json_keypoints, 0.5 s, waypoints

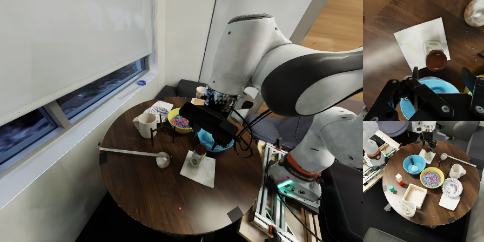R 376 273 136, 1 -1 -100, 100 -4 1, 75. Camera 312 572 468, 38 -66 -65, -81 -57 12
{"arm": {"points": [375.4, 274.3, 255.7, 328.8, 275.3, 135.3, 424.2, 271.1, 136.2]}}

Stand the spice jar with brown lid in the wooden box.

{"arm": {"points": [378.7, 281.8, 251.6, 330.7, 284.3, 131.7, 426.0, 278.6, 131.4]}}
